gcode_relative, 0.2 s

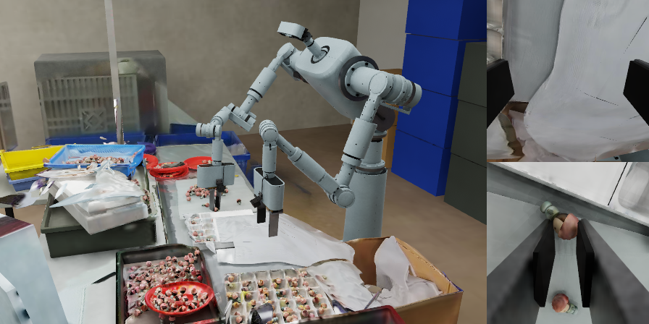R 515 11 34, 9 9 -99, 98 19 11, 16. L 456 407 134, 1 -1 -100, 1 -100 1, 88. Camera 999 1680 857, -32 -88 -34, -94 34 0

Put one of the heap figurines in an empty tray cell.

T1 G91 G1 X-2.2 Y-1.3 Z6.7 A0.0 B0.0 C0.0 S13.8
T2 G91 G1 X0.0 Y0.0 Z0.0 A0.0 B0.0 C0.0 S87.6
